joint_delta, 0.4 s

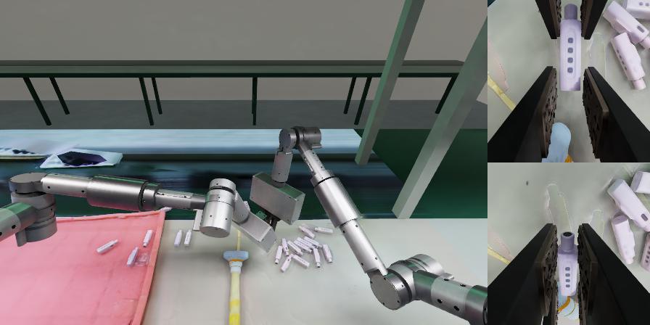R joints 154 -113 -72 -60 5 117 69, 557 -74 53, -12 10 -99, -69 -72 1, 13. L joints 16 88 -21 -90 -51 70 -55, 520 -38 51, 31 -28 -91, -69 -72 -1, 18. Torso joints 85. Base. Camera 78 1 615, 83 0 -55, 1 -100 0

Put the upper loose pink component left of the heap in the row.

R500500500500500501500499 L500500500501498500501492 B500500500
